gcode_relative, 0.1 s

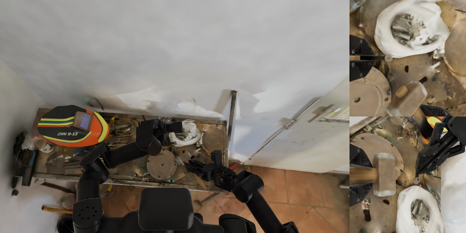R 329 -96 82, 37 72 -59, 58 -67 -46, 26. L 436 24 89, 2 -27 -96, -99 -11 2, 7. Camera 50 -25 1282, 41 2 -91, 7 -100 2

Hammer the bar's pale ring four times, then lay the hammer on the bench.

T1 G91 G1 X2.4 Y-12.9 Z-4.1 A-4.5 B-2.9 C1.4 S0.0
T2 G91 G1 X16.0 Y-13.6 Z-0.9 A0.0 B0.0 C0.0 S0.0
